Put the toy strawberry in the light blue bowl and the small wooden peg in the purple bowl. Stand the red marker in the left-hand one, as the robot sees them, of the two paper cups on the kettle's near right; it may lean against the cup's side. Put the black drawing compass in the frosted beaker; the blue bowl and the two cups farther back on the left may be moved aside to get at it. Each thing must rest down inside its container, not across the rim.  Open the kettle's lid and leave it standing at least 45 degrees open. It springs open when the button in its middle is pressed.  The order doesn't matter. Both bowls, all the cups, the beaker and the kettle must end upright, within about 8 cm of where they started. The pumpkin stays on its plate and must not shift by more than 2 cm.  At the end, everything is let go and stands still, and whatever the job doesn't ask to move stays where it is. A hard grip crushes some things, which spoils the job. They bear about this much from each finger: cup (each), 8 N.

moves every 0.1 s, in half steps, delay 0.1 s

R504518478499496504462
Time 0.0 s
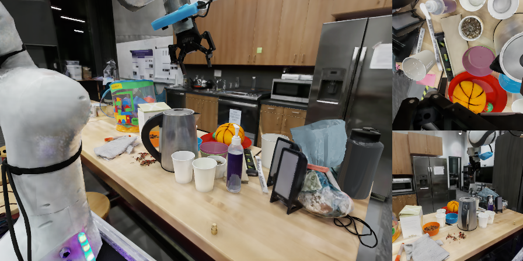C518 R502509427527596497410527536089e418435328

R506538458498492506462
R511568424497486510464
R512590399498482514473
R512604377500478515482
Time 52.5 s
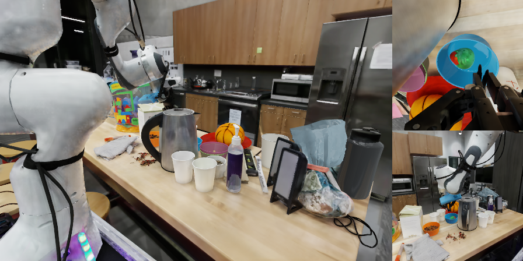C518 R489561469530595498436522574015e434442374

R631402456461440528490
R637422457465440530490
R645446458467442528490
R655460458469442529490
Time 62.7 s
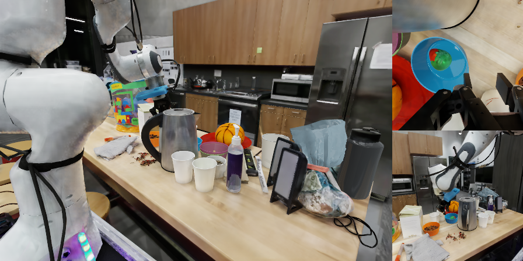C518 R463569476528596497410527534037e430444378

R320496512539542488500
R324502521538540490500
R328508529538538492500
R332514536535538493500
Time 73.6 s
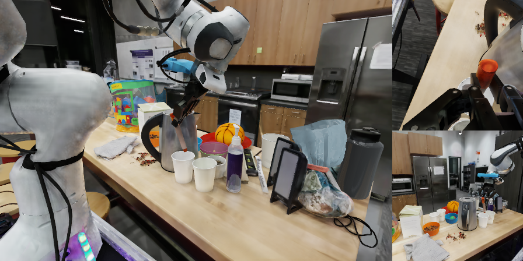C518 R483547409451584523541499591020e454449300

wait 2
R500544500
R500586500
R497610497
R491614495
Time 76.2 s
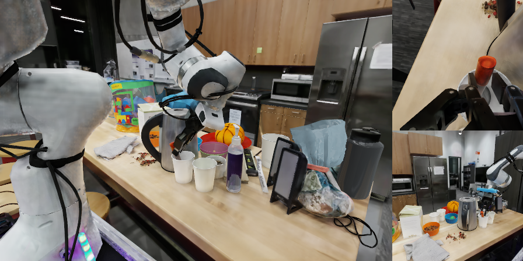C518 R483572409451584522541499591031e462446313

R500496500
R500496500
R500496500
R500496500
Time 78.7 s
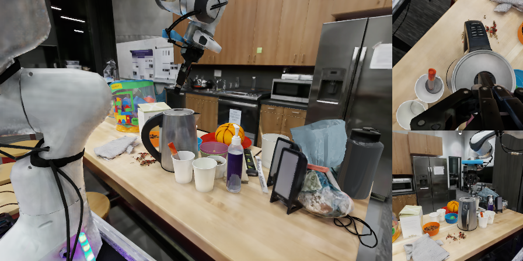C518 R481528436461592501501499600000e455439328

R504532522497494495500
R506520516e487492532
R504512514e489496524
R504510514
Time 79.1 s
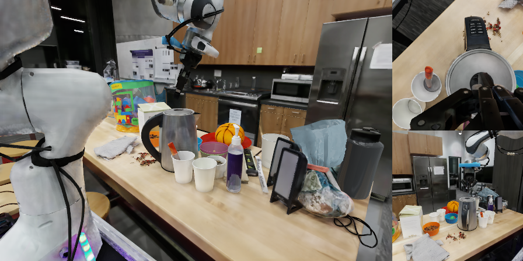C518 R481530436461592500500500600000e453438333

R507510512
R507508512
R506508510
R504506507
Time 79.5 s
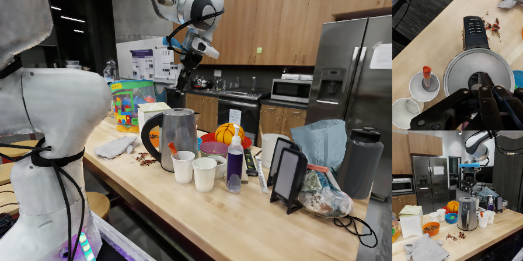C518 R482531437462592500499500600000e453438334

R500504506
R499502504
hold
hold
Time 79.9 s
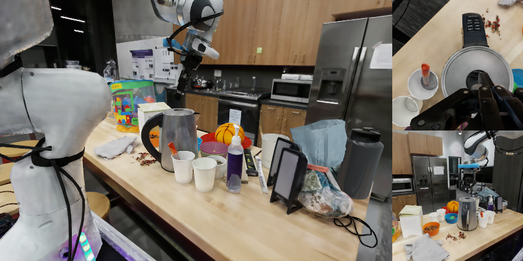C518 R482532438463593499499500600000e452438336

hold
hold
R496498499
R496498499
R496498499
R496498499
R496498499
R496498499
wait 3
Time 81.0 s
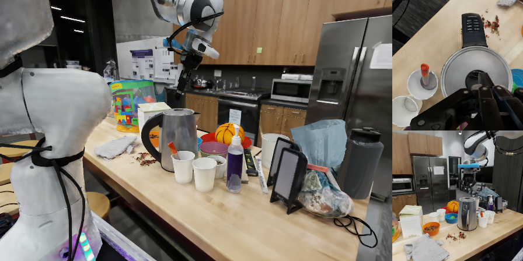C518 R482531438462593500499500600000e452438335

hold
hold
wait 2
R497508497
R496512499
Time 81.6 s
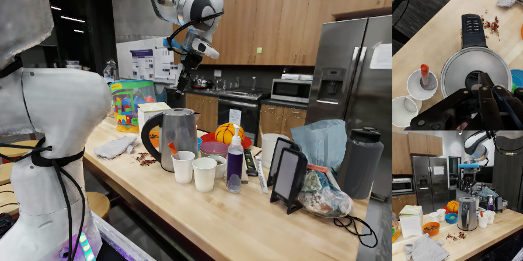C518 R482532438462593500499500600000e452438335

R496516501
R497520503
R498522506
R501520504
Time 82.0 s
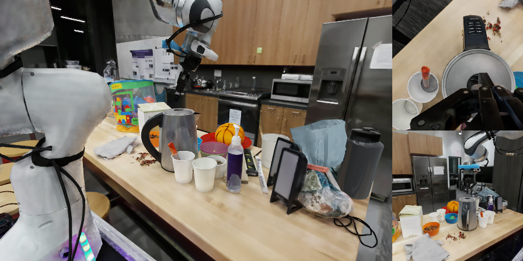C518 R480533438462592499498500600000e452438335

R501522504
R501522504
R501524504
R498526506
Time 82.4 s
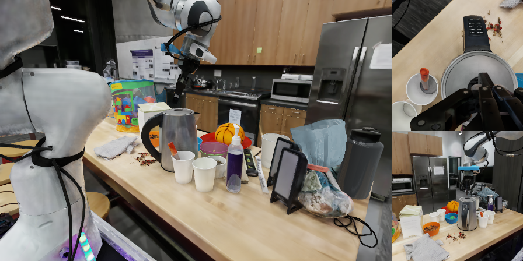C518 R479536438462592499498500600000e452438335

R503520505
R503520505
R503522505
R503522505
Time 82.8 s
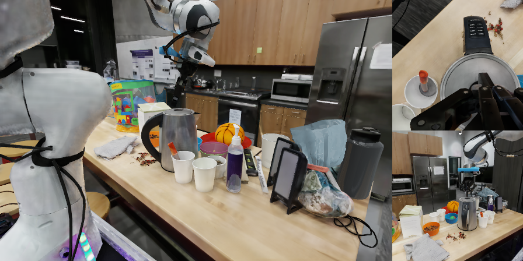C518 R478538438462592499498500600000e453438336

R503524505
R503526505
R505524505
R505526505
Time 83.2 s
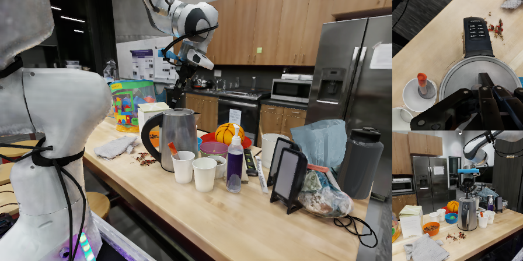C518 R477540438461592500499500600000e453438336

R505526505
R505528504
R505528504
R500500500500500500500
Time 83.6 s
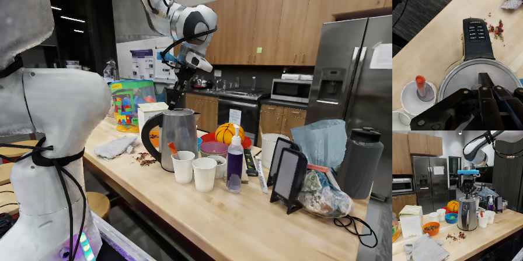C518 R476541438461592500499500600000e453438336

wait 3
R504466499
R510432501
R517390499500500500540
R526360497498502499540
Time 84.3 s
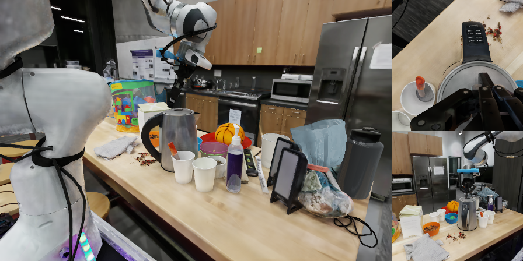C518 R475536439460592500497499600003e453438334

R529354494499504498540
R529360492497504497540
R524404490495504496540
R517448490493504494540
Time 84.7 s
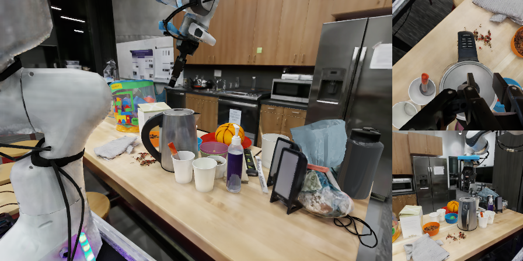C518 R478515439459591502498496600037e454439330

R511480491493504494540
R507496490491502493540
R507498491491502493534e487494511
R508498492493502494526
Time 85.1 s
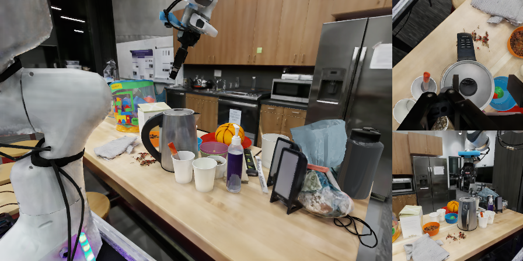C518 R479513438459591502498497600076e454439330

R508498494493502496517
R509500496495502496509
R506502500
R506502502
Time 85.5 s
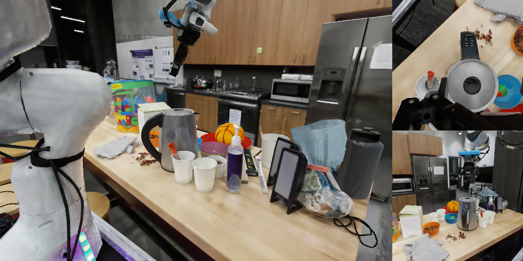C518 R479513438461592500499499600089e453438330

hold
hold
hold
hold
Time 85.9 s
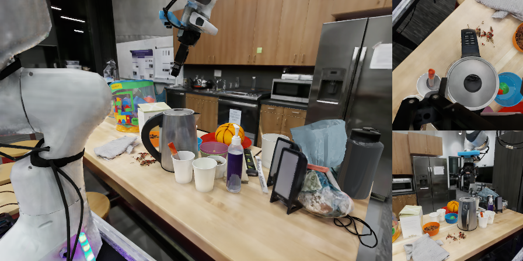C518 R480513438462592499499500600089e452438331

hold
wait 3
R496540501501498502460
R493582502501498502460
R493608504503498503460
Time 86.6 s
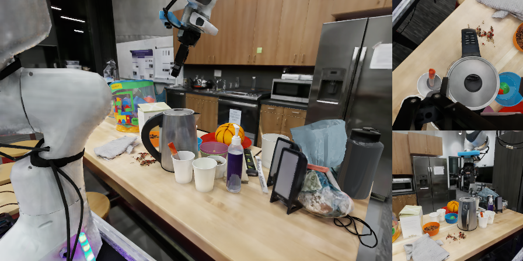C518 R480517437461592499499501600072e452438332

R494620507503498503460
R493606509503498503460
R495590511506498502460
R496568513506500502460
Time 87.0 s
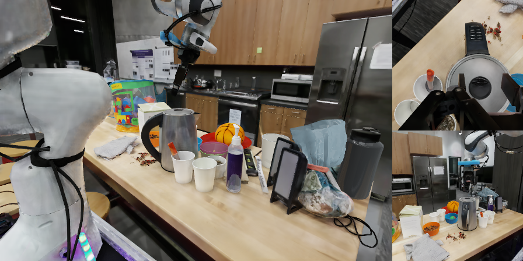C518 R479530437461592497499502600041e451437335

R497552512506500502460e492496523
R499536512506500502469
R501528511506500502478
R504520509506500502487
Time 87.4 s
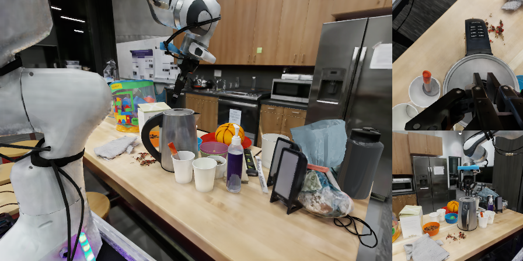C518 R478535437461592497498502600002e450437338

R504518507506500502500
R504514507508500502500
R504514507508500502500
R504512507508500502500
